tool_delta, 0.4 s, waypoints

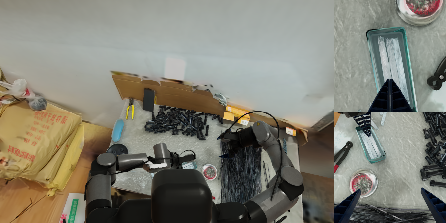R 311 1141 417, -59 81 0, 0 0 100, 98. L 100 1258 341, 41 90 12, 27 0 -96, 1. Camera 1313, 1 87 49, 100 -2 0

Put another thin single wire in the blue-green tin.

R500500500 L511504505505500490499
